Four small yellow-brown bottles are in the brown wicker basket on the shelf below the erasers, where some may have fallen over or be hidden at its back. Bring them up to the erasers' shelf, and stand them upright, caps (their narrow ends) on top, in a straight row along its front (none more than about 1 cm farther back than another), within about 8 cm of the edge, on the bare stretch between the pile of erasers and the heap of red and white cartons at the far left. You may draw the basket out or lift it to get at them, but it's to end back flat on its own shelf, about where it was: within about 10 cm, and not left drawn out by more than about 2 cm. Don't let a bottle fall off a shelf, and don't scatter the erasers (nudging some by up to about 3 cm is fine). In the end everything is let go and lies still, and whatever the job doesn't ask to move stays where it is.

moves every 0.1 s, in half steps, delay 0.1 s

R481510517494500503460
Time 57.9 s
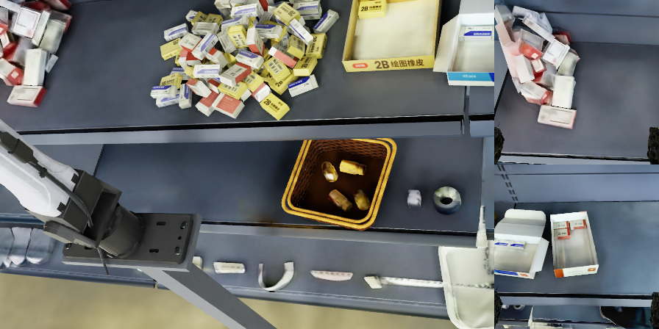C554 R558618336515552584598503481094 L331622399516555582598499482094

R462522531485502506460
R441534545477504508464
R426540550473506512485
R424538549475506516492
R421540543478506520500
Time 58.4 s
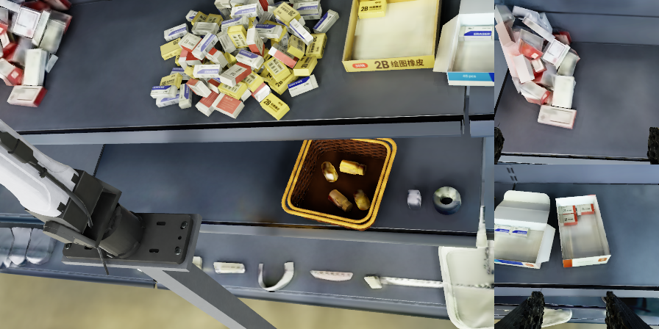C554 R550624342516563576598500480040 L331622399515555582598499482094

R420542538480508519500
R412544535480504516500
R438534525487508516500
R446536518490514515500
R443540516490512515500
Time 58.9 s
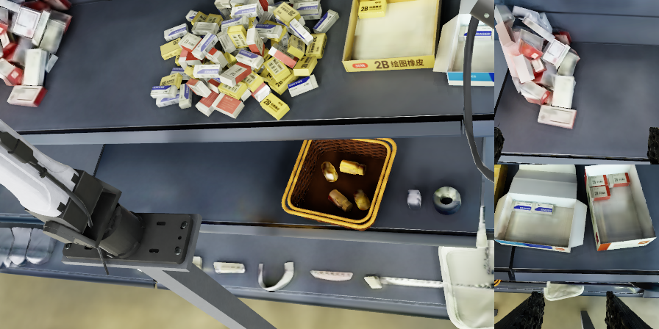C554 R536631348513575565598502479040 L331622399515555582598499482094

R429552516484510512500
R445544513488510509500
R446544511491510511500
R442546509493508512500
R432558510492508510500
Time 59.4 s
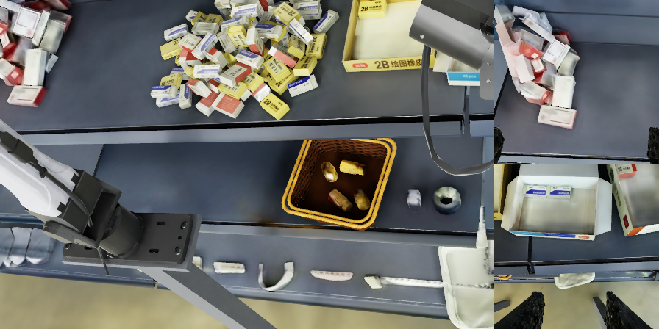C554 R526639350512581558597504474040 L331622399515555582598499482094

R448548508493506508500
R448548508497508510500
R446552507499508511500
R437562506497506510500
R453550506498506508500
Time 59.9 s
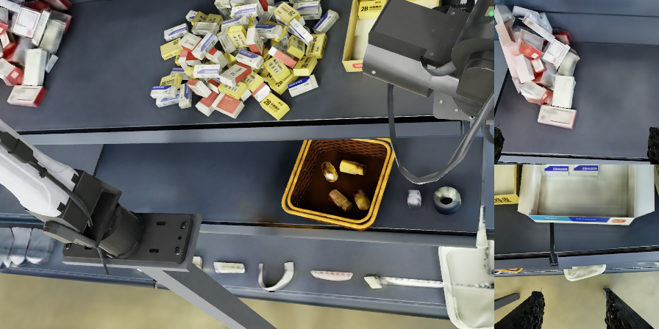C554 R515649352510584554596506473040 L331622399515555582598499482094

R453550506500506509500
R449552506503506511500
R441566504504504509500
R458554502502504508500
R458552502506506510500
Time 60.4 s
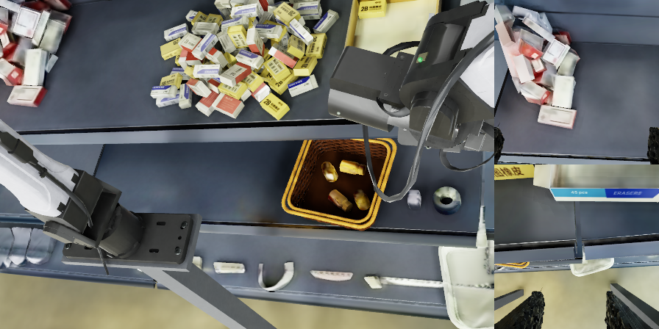C554 R505661352510585552596506472040 L331622399515555582598499482094

R451552505508506511500
R446570502507506508500
R464554503508506507500
R463550505511508509500
R459554507515508510500
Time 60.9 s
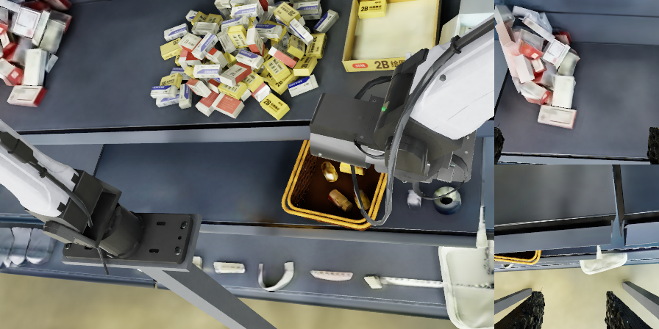C554 R496673352506585552595511471040 L331622399515555582598499482094

R456570505515508506500
R473550508516508504500
R471548511518508508500
R465550513522510510500
R466570508521510507500
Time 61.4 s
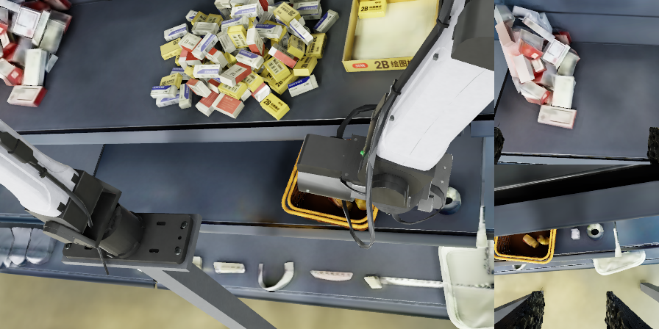C554 R488684352503583555594517469040 L331622399515555582598499482094

R475550509519508504500
R467544514520508509500
R457544520524510514500
R453562519525510512500
R463544516522508510500
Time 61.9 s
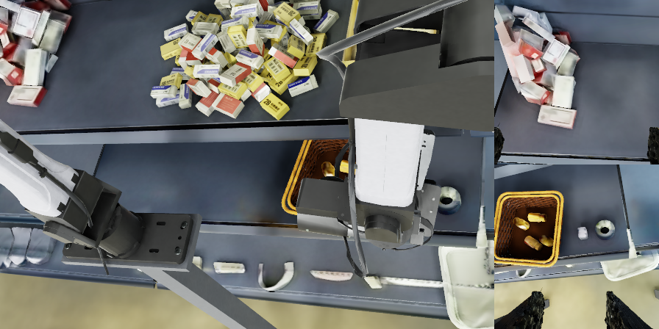C554 R483699351503580560592521468040 L331622399515555582598499482094

R466542520521508512500
R464548523523510513500
R464568523524510511500
R476550519521508507500
R481548522520508509500
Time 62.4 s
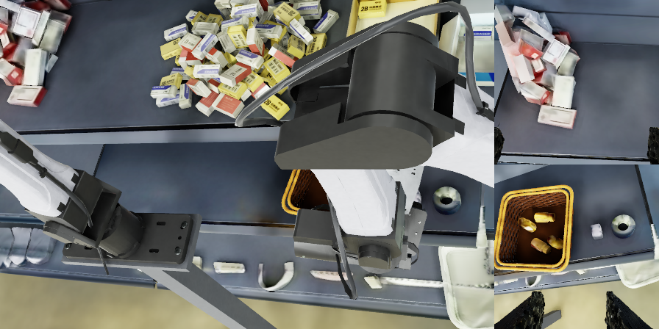C554 R477712353501576565590528466040 L331622399515555582598499482094

R477550529521510512500
R475570532522510510500
R488552525519508506500
R494550531519510506500
R493552537518510508500
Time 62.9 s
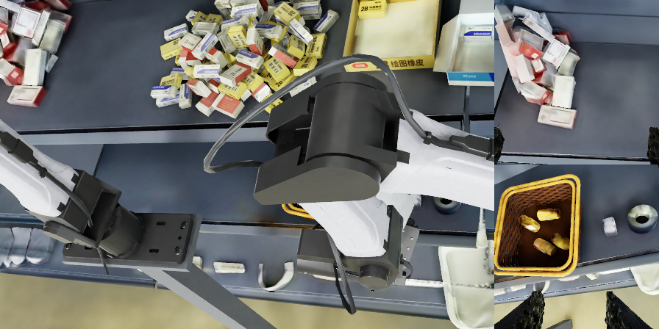C554 R472724355499572569587535466040 L331622399515555582598499482094

R489570544520510509500
R504552539516510504500
R510550544515510502500
R507548550515508502500
R503558552516508500500
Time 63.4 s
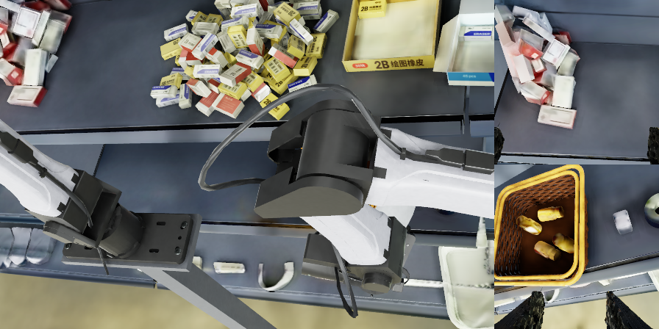C554 R468736360496569573583543464040 L331622399515555582598499482094

R513552546515506497500
R518540542513504493500
R517528539511502492500
R517522539509502491500
R518520533509502491500
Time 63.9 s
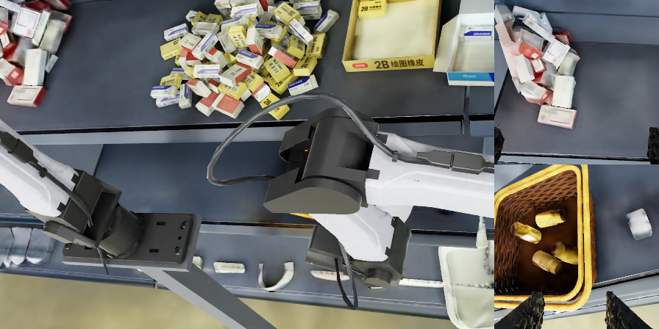C554 R466745367495566575580548463040 L331622399515555582598499482094

R520520525508502490500
R522522522506502490500
R523522520506502490500
R523522520504502489500
R523522520504500489500
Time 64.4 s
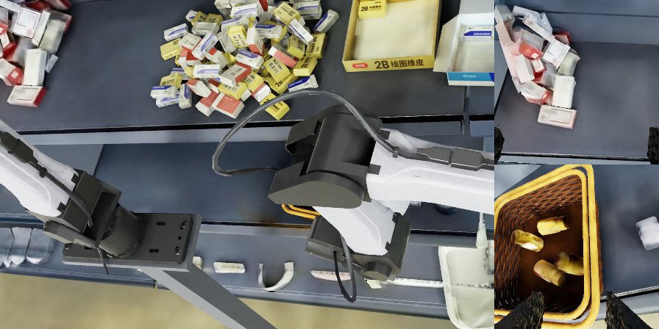C554 R466747371495565576579549464040 L331622399515555582598499482094

R524520514504500489500
R525518509503500490500
R523516504503500490500
R521514503503502490500
R521514503503502490500
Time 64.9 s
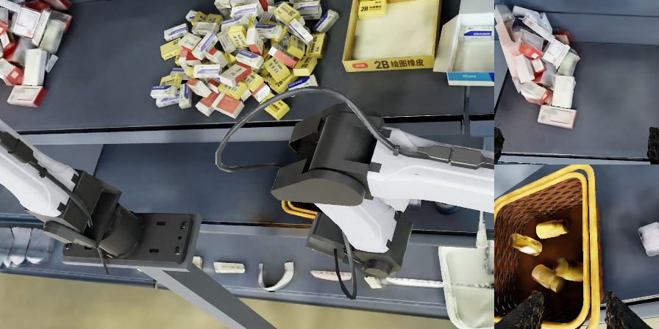C554 R466748373495564577580549465040 L331622399515555582598499482094

R523514504503502490500
R524512502503502490500
R520506504502502492500
R510498506
R504496505
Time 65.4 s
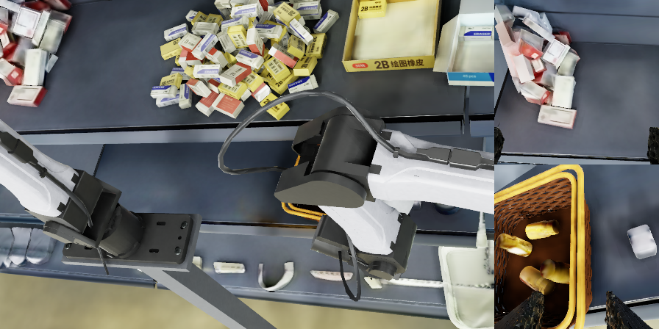C554 R468751373497564577581546465040 L331622399515555582598499482094

R502496501
hold
hold
hold
R506518522501502503500
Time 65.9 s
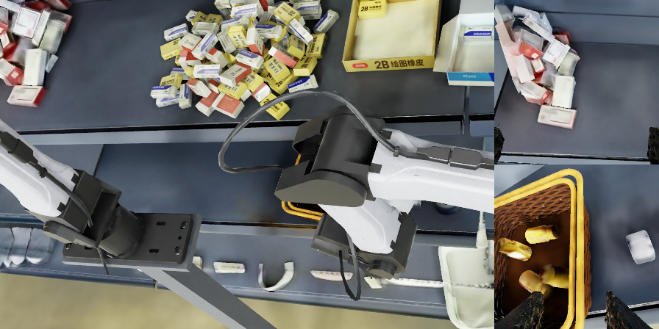C554 R469750374498563577582546465040 L331622399515555582598499482094

R515536543502504505500
R517538544502504505500
R512540544
R491532536499496506500
R475530537500492509500
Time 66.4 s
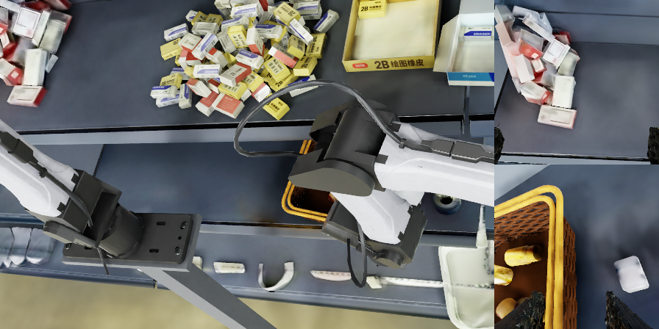C554 R473756381503562579580545461040 L331622399515555582598499482094

R477528533498492508500
R483524518496492507500
R484522512494492506500
R481518510494492506500
R480518512494492506500
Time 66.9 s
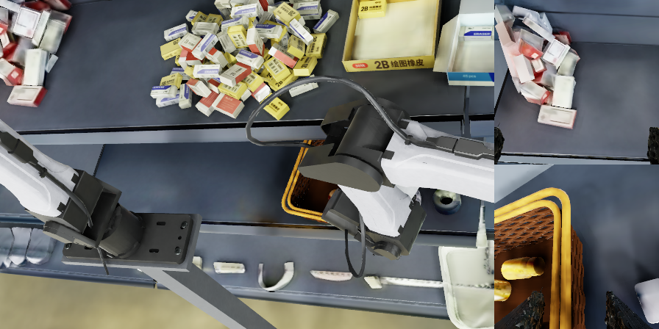C554 R472759387502561579580546462040 L331622399515555582598499482094

R484518512494494506500
R488520509494494506500
R489522508493494505500
R491522504493494505500
R491518500494494503500
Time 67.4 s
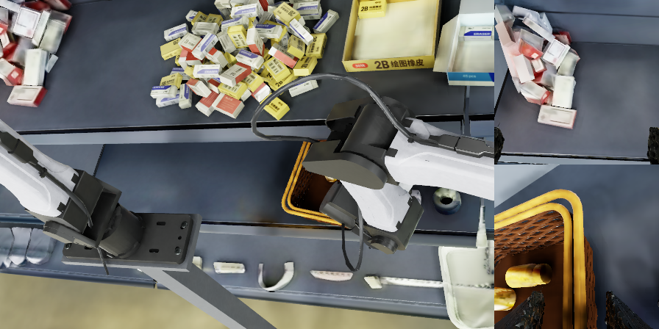C554 R470760391501560580580548463040 L331622399515555582598499482094

R491516495494494503500
R493516492492494502500
R493516492492494502500
R493514492492494502500
R495512493494494503500
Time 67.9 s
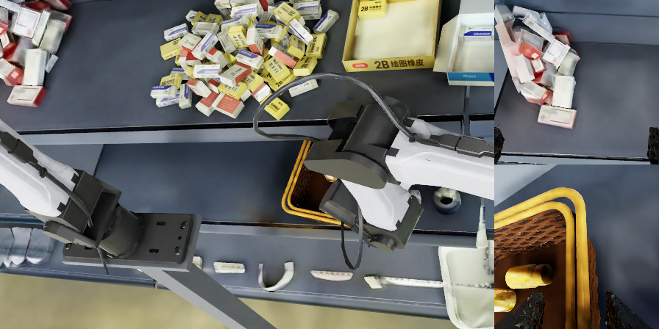C554 R470761392500561579580548463040 L331622399515555582598499482094

R497510494496496503500
R499506497
hold
R496496503
R495494504
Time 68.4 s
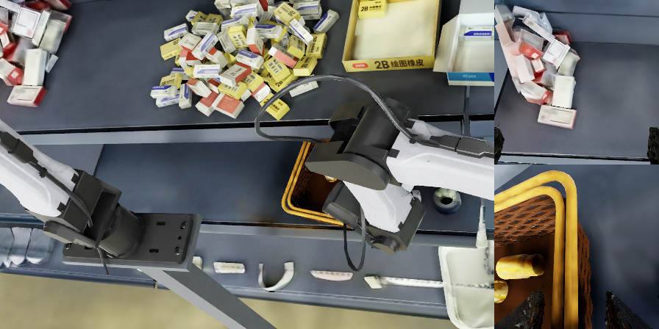C554 R470763390498563577580547463040 L331622399515555582598499482094

R495494504
R495494504
R495494504
R495494504
R496494503
R496496503
R499496502
R499496502
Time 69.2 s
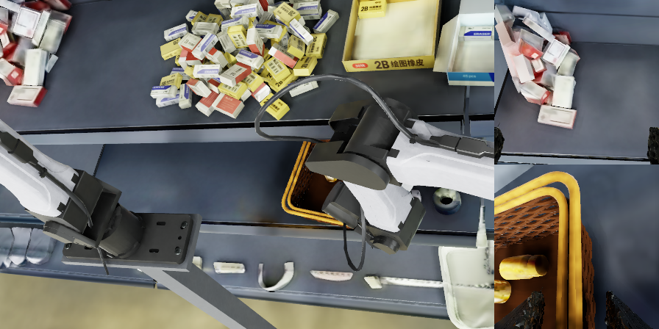C554 R469763390498563578580548464040 L331622399515555582598499482094

hold
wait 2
R499498502500500500473
R499498502500500500473
R499498502500500500485
hold
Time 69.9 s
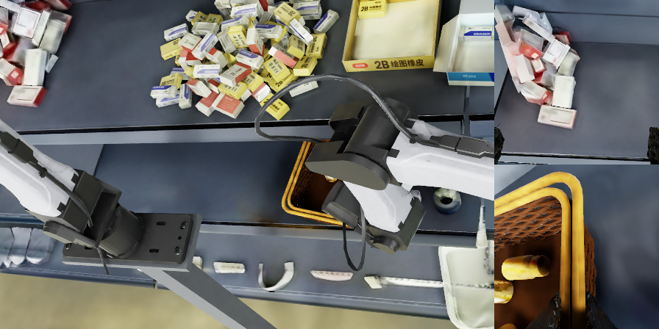C554 R469763391497562578580548464015 L331622399515555582598499482094

hold
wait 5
R500500500498500499485 L500500500500500500460
R500500500498500499485 L500500500500500500460
R500500500499502502487 L500500500500500500470
R500500500499502502487 L500500500500500500491
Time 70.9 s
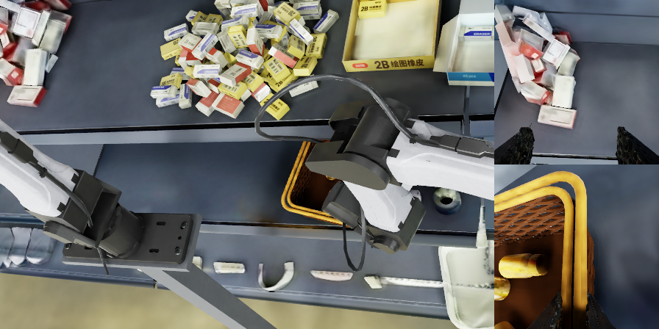C554 R469763391498562578580547464013 L331622399515555582598499482053

R500500500499502502487 L500500500500500500495
hold
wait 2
R484474507502502505490
R470448513504502509490
R470448513506502510490
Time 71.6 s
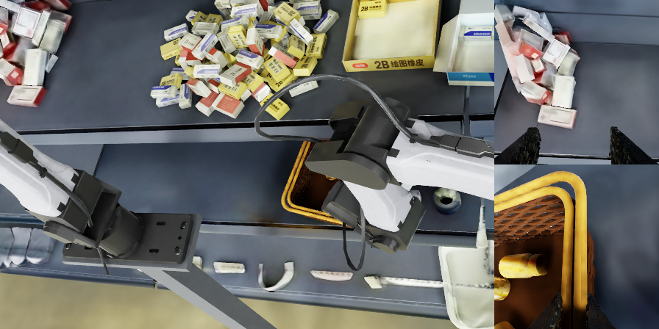C554 R470763390498563577581546464013 L331622399515555582598499482047

R464444503509502512490
R458442493510502515490
R456432476512500516490 L524510493496502503500
R450424463512498516490 L550520484491506504500
R443416462515496518490 L573528476486508508500
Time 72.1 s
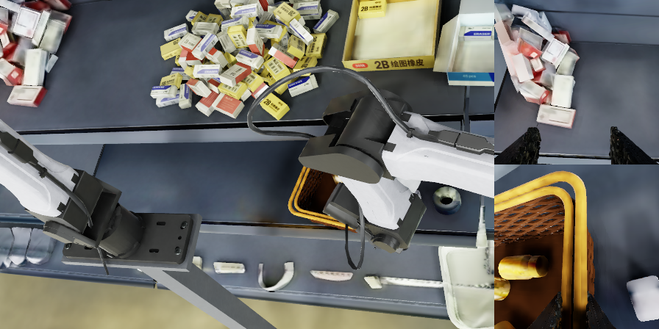C554 R473760385502567574582541461013 L332624399516556582598497482047

R441410470517498519490 L587520475485512515500
R447408480519500520490 L589516476486514517500
R452404483520500518490 L590518474484514516500
R457402478521498516490 L593522472482514513500
R457400474521496516490 L596524471480514512500
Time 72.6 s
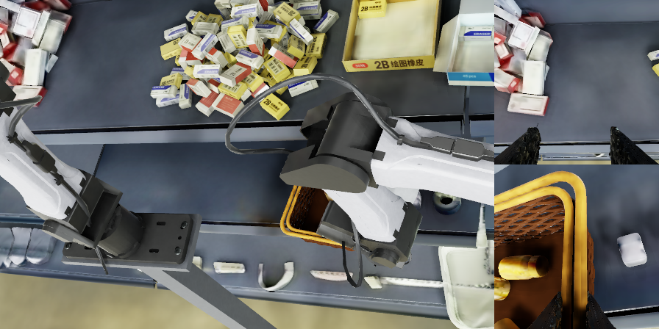C554 R471752375498569572584540464013 L346628395517563576597503476047

R457416487523498517490 L571518475484510507500
R458410486522498519490 L570516473483510506500
R460402482522496519490 L576516471483512506500
R458388472522494519490 L595516468480514507500
R454404484522494522490 L576512471483510506500
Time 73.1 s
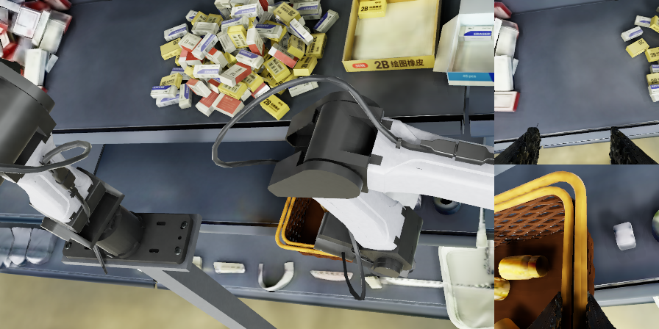C554 R471744368495570571586539468013 L359630393519569570594507468047

R452404483522494522490 L571512466482508504500
R459398479520492522490 L573516463480506503500
R462382470520490522490 L588518457479510504500
R459400479520492522490 L567512462482506504500
R456402480519492524490 L563512457482506504500
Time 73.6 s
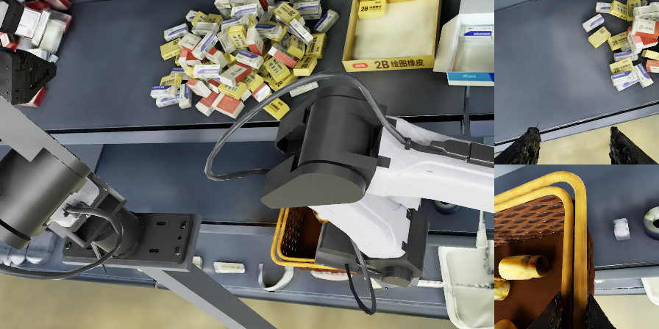C554 R472731358489570571589538476013 L377631388522576562588512455047

R460400478519490524490 L565516454480506503500
R466386467518488521490 L579516448481512505500
R465404476518490521490 L556512453484506505500
R465406476518490521490 L549512449484504505500
R472402476516488520490 L549514445481506505500
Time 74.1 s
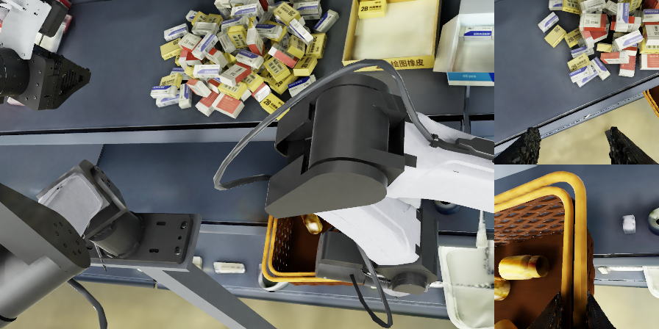C554 R471719351481569570590541484013 L391631382525580554581513443047

R480390466515484518490 L563512437483516506500
R479408477515488518490 L539510451485506506500
R477410480515486515490 L525508452485502506500
R479406479514482512490 L524508454485504506500
R490392474513478510490 L536506447487514507500
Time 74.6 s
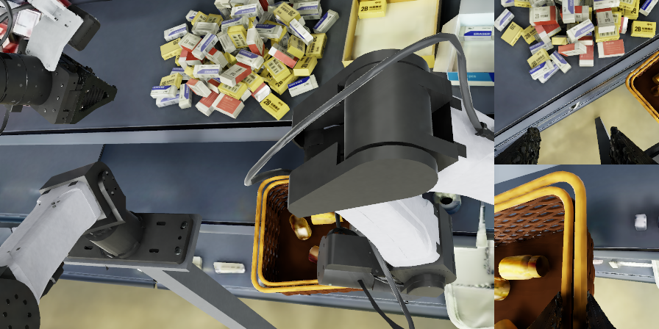C554 R471706346473568568589544492013 L402632373531585543571510430047

R482414479512482511490 L521500459493506505500
R478414486512480511490 L513498464494502506500
R486412492510480508490 L511496463495502504500
R495402493508476507490 L524494456495514504500
R482392508509476509490 L525494452496514503500
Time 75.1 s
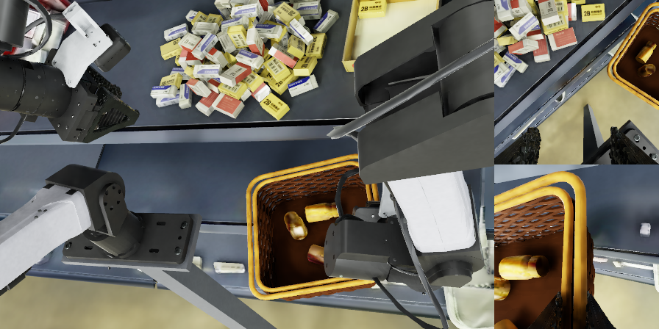C554 R474691342465566566589545502013 L411634363536589529555505417047

R475396520509478509490 L526494453496514503500
R479416525508482507490 L519492465499506502500
R475428525507482504490 L523498467500504500500
R467432523505478503490 L530506466500504500500
R458434522506478506490 L535512467500506500500
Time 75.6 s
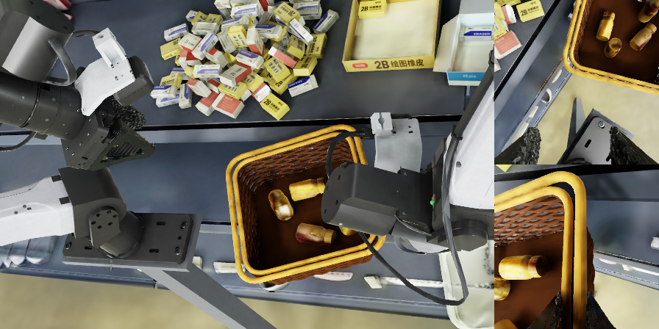C554 R474677346459566563588546510013 L418635350540591514533500406047

R441424524508480511490 L536530488501496498500
R426418523508480518490 L537542507504486497500
R421416522509482521490 L540542515506486494500
R427418521510484524490 L541528513508492490500
R428420522510486524490 L533510514507494488500
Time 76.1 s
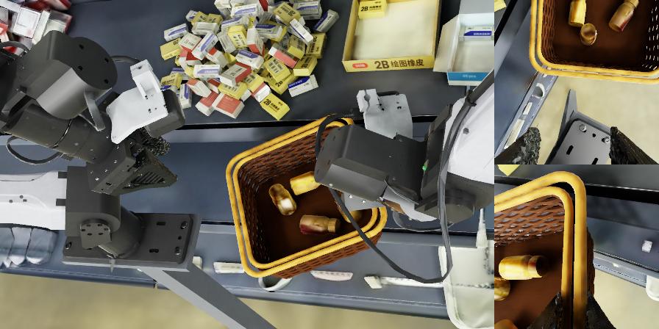C554 R474673350459570559590540515013 L422643345535593509528498404047

R428422522510486524490 L526498515507494488500
R426420523510488526490 L520494513508494490500
R427420521512488527490 L516496513507494492500
R429422517511490529490 L513496514507494492500
R430422518511490529490 L511496513508494493500
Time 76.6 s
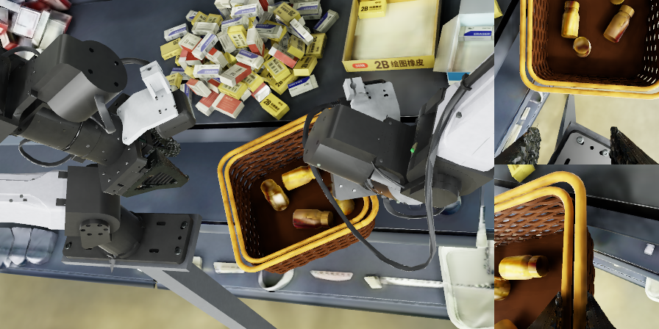C554 R471671352459571556591539518013 L425644345538592509528498404047

R429422520511490529490 L509496512507496495500
R428418522511490529490 L507496508505496496500
R428418522511490529490 L504498505
R432422519513492530490
R436426517514492528490
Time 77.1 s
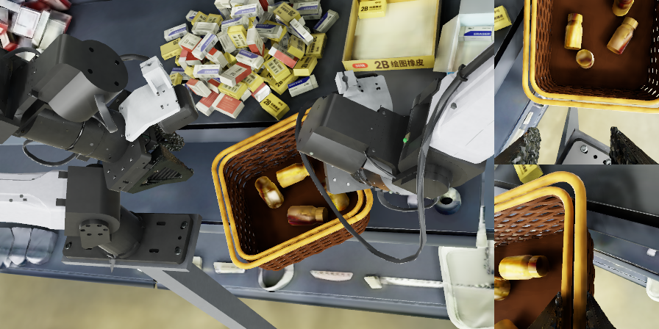C554 R470669353458572555590539519013 L426644346540591513531500405047

R438428513514494528490
R438428513514494528490
R437428515513494530490
R442432514511494529490
R453444510510496526490
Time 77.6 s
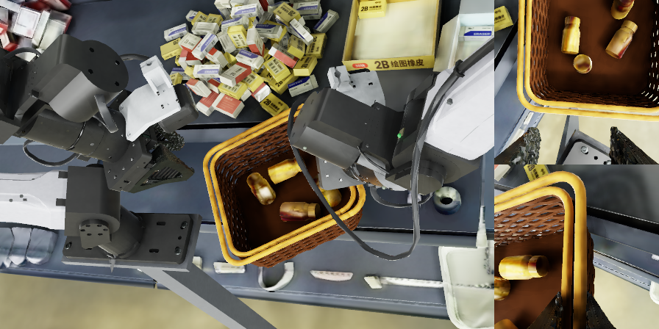C554 R467666354455570556589540520013 L426644346540591513531500405047

R462458506509496521490
R472470505506498517490
R479478504505498512490
R485484503502500508490
R490490501502500505490
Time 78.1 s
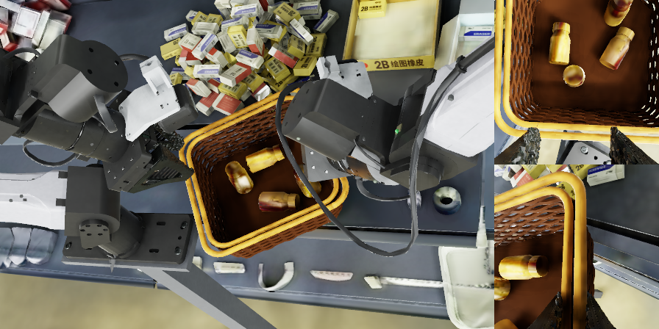C554 R463662355450565557586546523013 L426644346540591513531500405047

R495494502
hold
hold
R501504498
R501504498
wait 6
L512524507
L526546515499500502500
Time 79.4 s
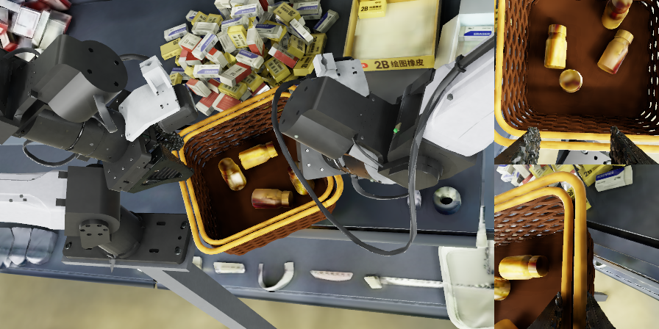C554 R462660356448563558584548524013 L426644346540591513531500405047

L526542515
L535538515
L542532512500506496500
L539538512500506496500
L535532511499506497500
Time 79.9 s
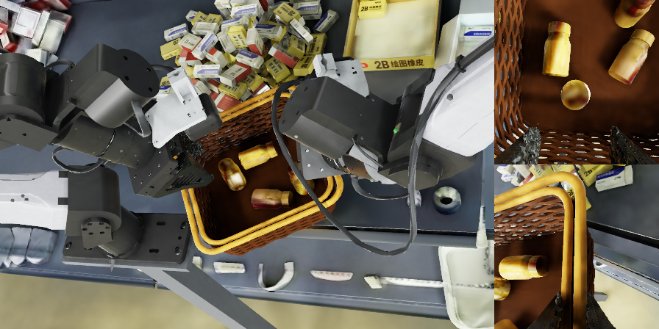C554 R462660356448563558584548524013 L429654349537592513532501405047

L529520509500504496500
L528514507501504494500
L522514505501504494500
L519516506
L518516505
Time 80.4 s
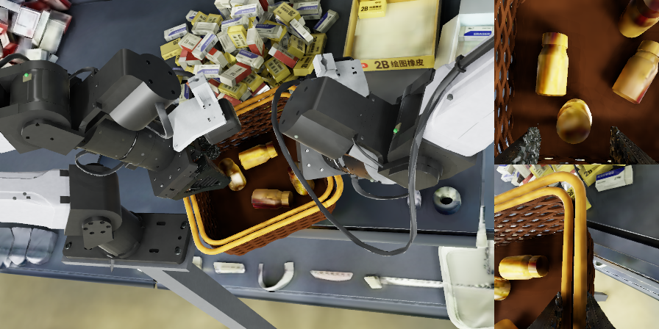C554 R462660356448563558584548524013 L432658350538592513531500405047

L518516505
L518516505
L515512506
L511508504
L510504503
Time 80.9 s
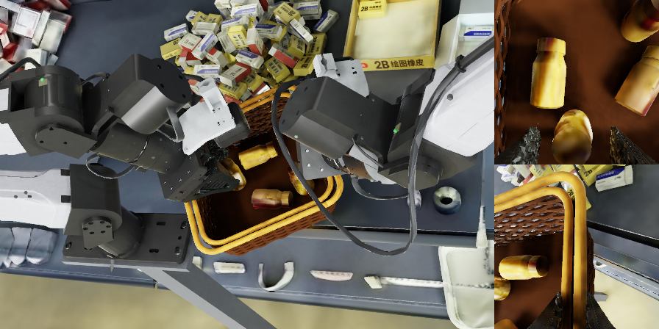C554 R462660356448563558584548524013 L434661350538592513531500405047

L508502502
L507502504
L505502503
L503502502
hold
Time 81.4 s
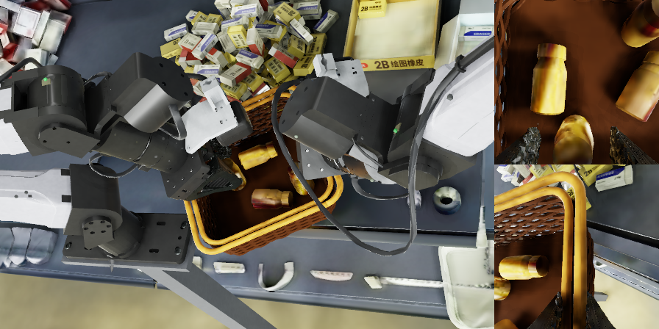C554 R462660356448563558584548524013 L435661350539591513531500405047

hold
hold
hold
hold
hold
L500500500499500502460
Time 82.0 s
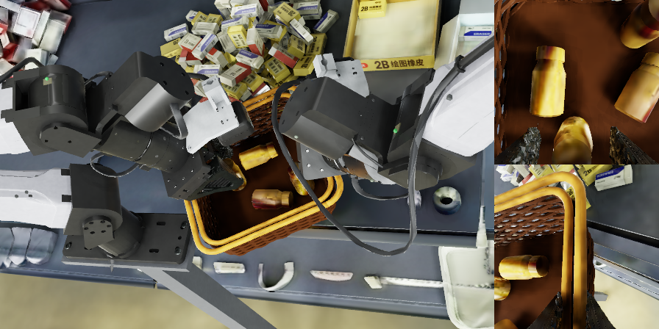C554 R462660356448563558584548523013 L435662350539591512530500405047

L500500500499500502460
L500500500500500500474
L500498500500500500477
L500498500500500500477
L500498500500500500477
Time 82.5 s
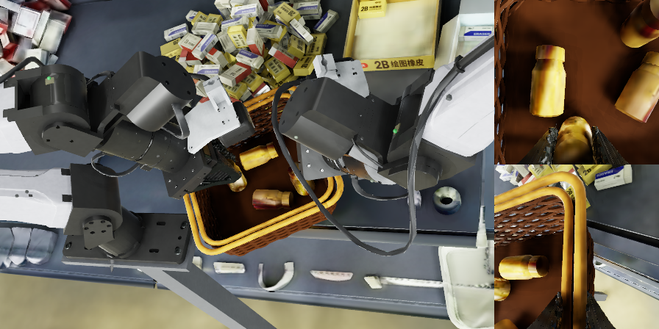C554 R462660356448563558584548523013 L435662350538592512530500405024

L497474498
L495448497
L476420514501492498490
L459398532501482494490
L438414546503474495490
L424438542503474499490
L423460535501478503490
